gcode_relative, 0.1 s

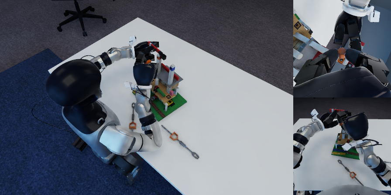R 321 27 248, 81 47 -36, 11 48 87, 11, tips -12 75 127, -12 95 124, -49 43 59. L 399 54 266, -15 -83 54, 98 -20 -2, 5, tips 4 76 123, 6 88 129, 46 40 57. Camera -106 -358 794, 43 39 -81, 67 -74 0

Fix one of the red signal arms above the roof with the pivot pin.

T1 G91 G1 X0.0 Y0.0 Z0.0 A0.0 B0.0 C0.0 S0.0
T2 G91 G1 X-0.1 Y-0.2 Z-1.8 A0.0 B0.0 C0.0 S0.0
